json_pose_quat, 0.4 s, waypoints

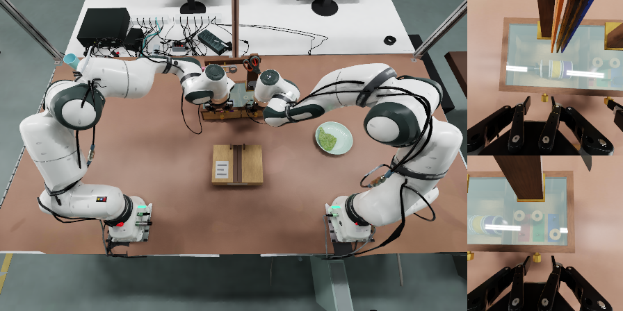R 510 -114 87, 22 1 -98, 8 -100 1, 52. L 503 92 111, 19 3 -98, 9 -100 -1, 50. Camera -110 8 1027, 37 1 -93, 0 -100 -1
{"right": {"position": [0.510, -0.114, 0.087], "rotation": [0.000, -0.993, -0.041, -0.109], "gripper": 0.052}, "left": {"position": [0.503, 0.092, 0.111], "rotation": [0.010, -0.994, -0.043, -0.098], "gripper": 0.050}}

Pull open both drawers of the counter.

{"right": {"position": [0.514, -0.106, 0.067], "rotation": [0.001, -0.994, -0.036, -0.103]}, "left": {"position": [0.500, 0.079, 0.079], "rotation": [0.006, -0.994, -0.036, -0.104]}}
